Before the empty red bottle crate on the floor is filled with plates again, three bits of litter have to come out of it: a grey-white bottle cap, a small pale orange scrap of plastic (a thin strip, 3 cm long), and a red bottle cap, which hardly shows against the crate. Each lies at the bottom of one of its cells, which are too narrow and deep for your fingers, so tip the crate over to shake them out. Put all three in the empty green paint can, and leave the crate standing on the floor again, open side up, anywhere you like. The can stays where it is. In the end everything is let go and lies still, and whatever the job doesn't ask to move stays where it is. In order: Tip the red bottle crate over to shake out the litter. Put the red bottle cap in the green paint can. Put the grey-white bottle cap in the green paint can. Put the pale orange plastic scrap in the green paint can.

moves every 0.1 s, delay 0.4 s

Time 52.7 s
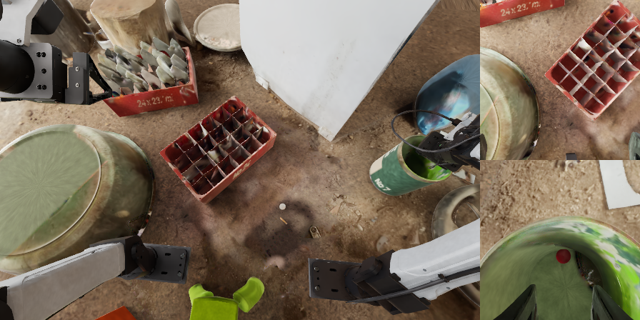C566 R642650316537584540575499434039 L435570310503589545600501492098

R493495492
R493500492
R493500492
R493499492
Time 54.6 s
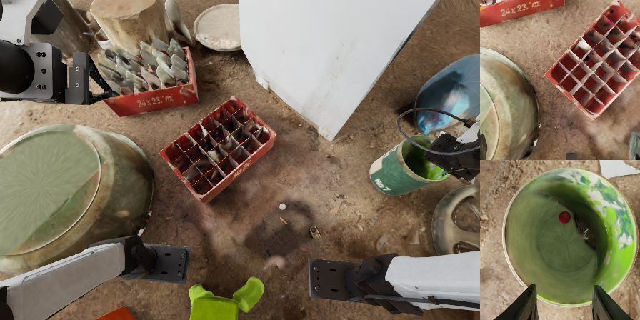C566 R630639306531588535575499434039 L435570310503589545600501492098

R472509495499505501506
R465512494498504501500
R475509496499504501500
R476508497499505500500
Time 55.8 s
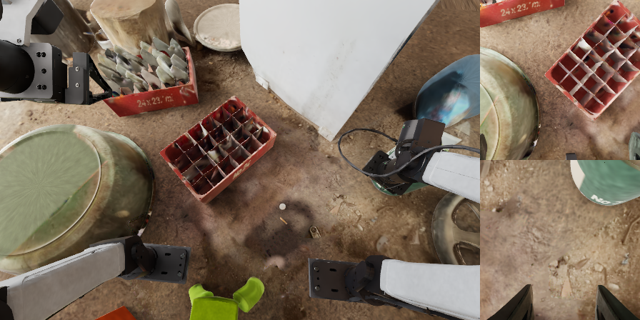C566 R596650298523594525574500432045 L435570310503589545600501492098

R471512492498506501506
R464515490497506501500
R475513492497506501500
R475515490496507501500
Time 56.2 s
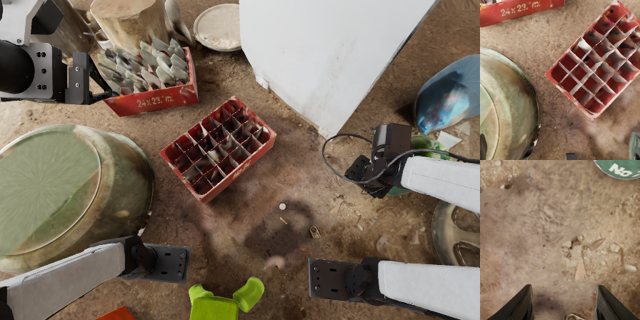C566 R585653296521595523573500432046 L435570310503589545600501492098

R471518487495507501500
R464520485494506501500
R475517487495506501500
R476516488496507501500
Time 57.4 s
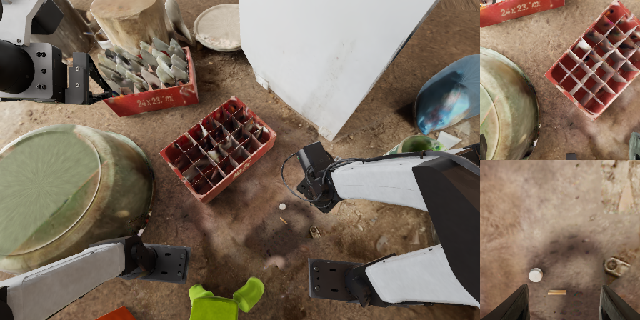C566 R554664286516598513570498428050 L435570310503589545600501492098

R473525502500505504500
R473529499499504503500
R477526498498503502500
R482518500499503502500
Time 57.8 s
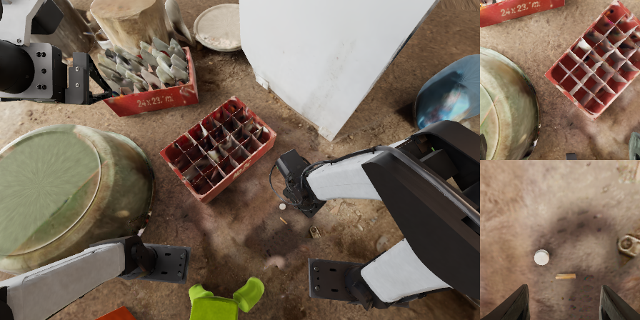C566 R544669284514599510568497426050 L435570310503589545600501492098

R488517502500503501500
R492517503
R494518503
R495517502
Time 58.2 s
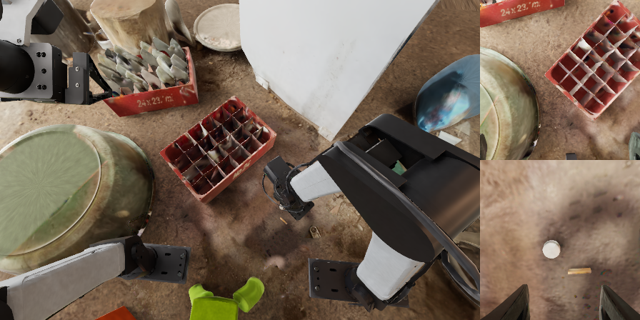C566 R538676282512599508566497425050 L435570310503589545600501492098

R494516503
R494515503
R494515503
R495514503
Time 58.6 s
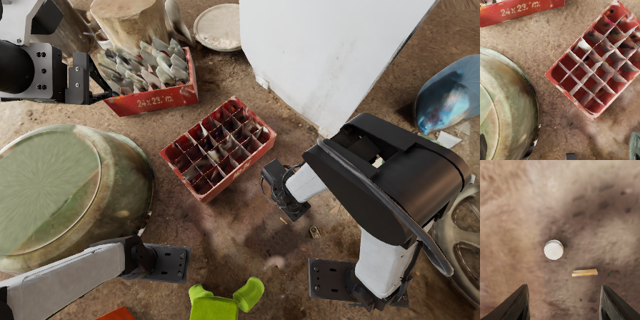C566 R537679282512599508565498424050 L435570310503589545600501492098

R495512502
R495509502
R495508502
R495507503
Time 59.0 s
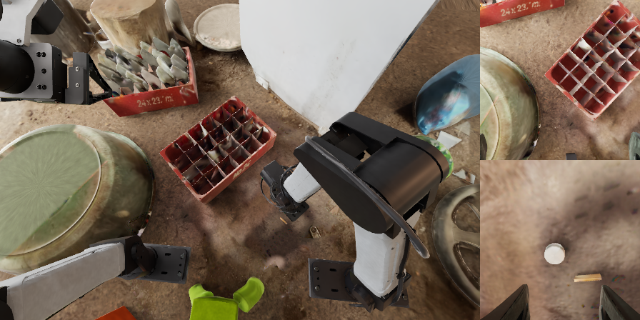C566 R537682283512599508565498424050 L435570310503589545600501492098

R495507502
R495507502
R496505501
R498503501
R499502501
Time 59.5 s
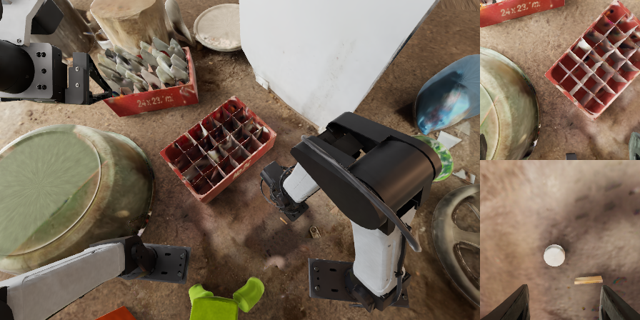C566 R537683283512599508565498424050 L435570310503589545600501492098

hold
hold
hold
hold
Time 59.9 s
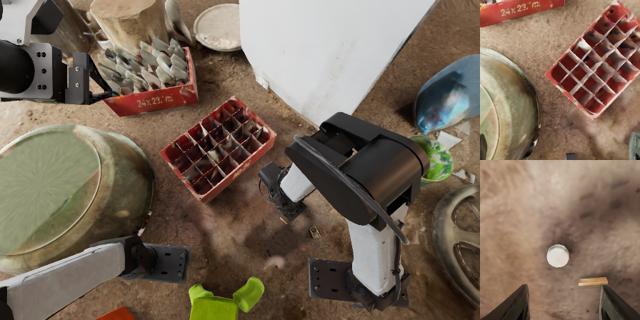C566 R536685283512599508565498424050 L435570310503589545600501492098

R498509502
R496518505
R497523504
R498523503
R499520502
R499518501
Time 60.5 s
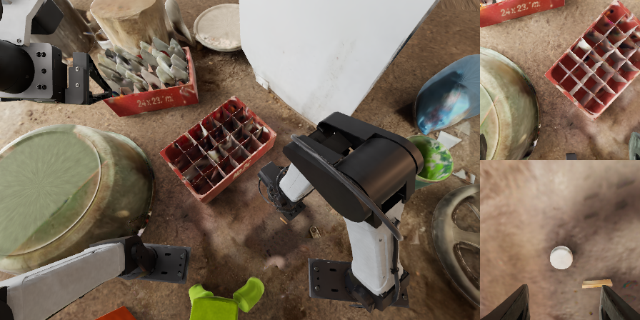C566 R535687284512599509565499424050 L435570310503589545600501492098

R500514499
R501511498
R501508498
R501506499
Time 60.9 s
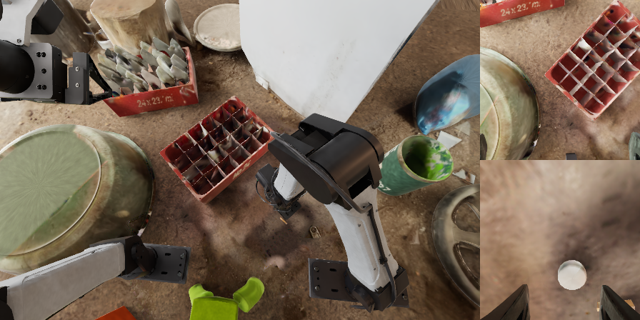C566 R534695286512599508565499424050 L435570310503589545600501492098

R501504499
R501503499
R501502499499500500495
R501501499499500500495
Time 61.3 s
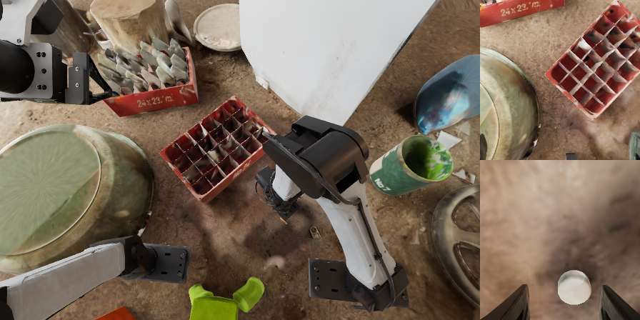C566 R534698285512599508565498424050 L435570310503589545600501492098

R501500499499500500490
R502500498499500500490
R502500498499500500490
R502500498499500500490
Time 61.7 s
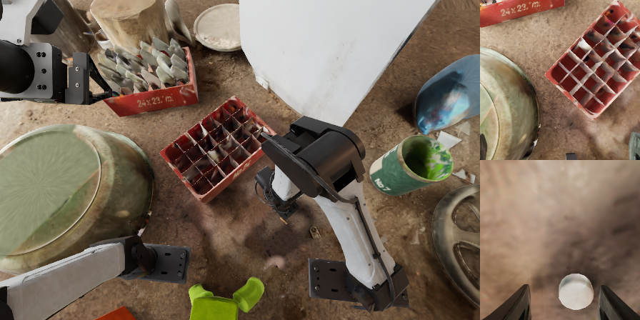C566 R534699286512599508565499424047 L435570310503589545600501492098

R503500498499500500490
R503500498499500500490
R503500498500500499492
R502500498
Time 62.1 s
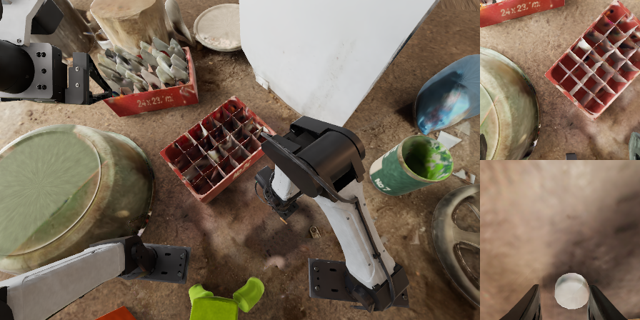C566 R533699286512599508565499424032 L435570310503589545600501492098

R502500498
R503500498
R503500498
R503492499500500499495
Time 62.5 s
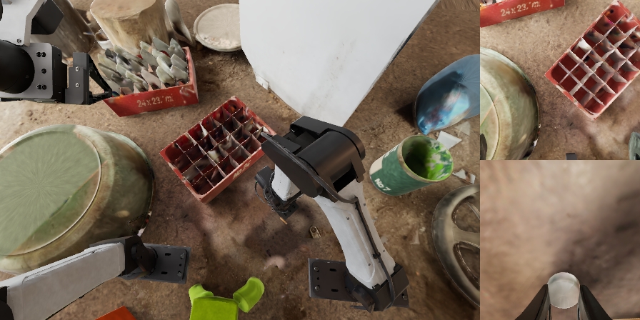C566 R533699286511599508565499424021 L435570310503589545600501492098

R502483500500500500505
R507471504501499500500
R512460508503499500500
R520462515506498500500
R528469516507497499500
R537475513506496497500
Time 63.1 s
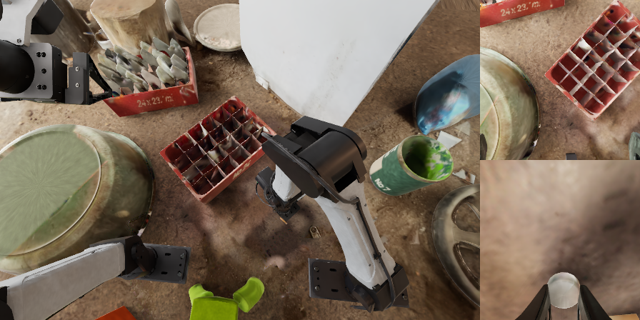C566 R535698283513599506565496424021 L435570310503589545600501492098

R527482511505495497500
R526482515506494497500
R530482516507494496500
R538480516508494496500
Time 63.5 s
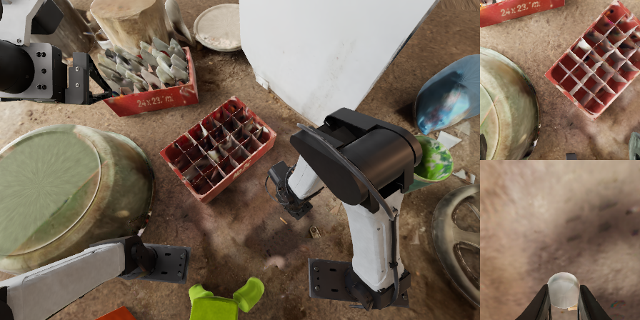C566 R544688283513599506563496423021 L435570310503589545600501492098

R528484515507494496500
R529484514506493496500
R532482514506493495500
R540479515506494495500
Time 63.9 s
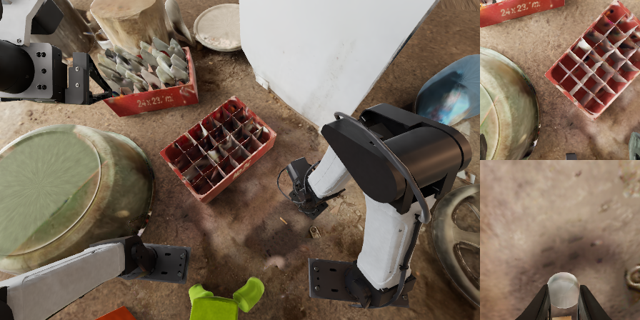C566 R554684284515598509564497423021 L435570310503589545600501492098

R529483514506494495500
R529482514506493495500
R532479512505493495500
R539475514506494495500
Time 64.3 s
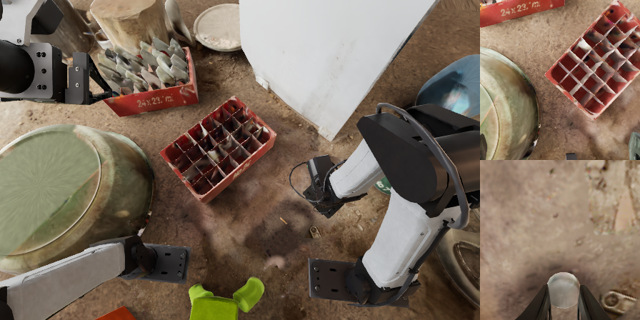C566 R565681286518598512565498424021 L435570310503589545600501492098

R528479513505494496500
R533474510504493496500
R542467508504493495500
R552457512506493495500
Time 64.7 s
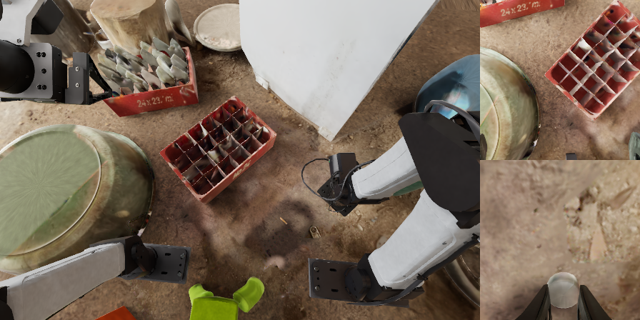C566 R575676288521596516566499425021 L435570310503589545600501492098

R552452516507491495500
R552449521508489495500
R553446527510489494500
R554445526510489493500
